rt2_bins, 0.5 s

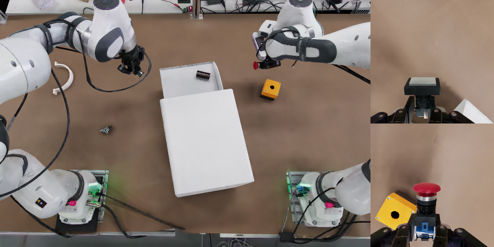R 552 -325 158, -1 -3 -100, 98 21 -1, 29. L 469 260 247, 2 1 -100, 80 -60 1, 23. Camera -43 38 1056, 32 2 -95, 0 -100 -2

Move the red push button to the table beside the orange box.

0 144 88 96 128 127 138 255 125 71 131 128 129 108 255
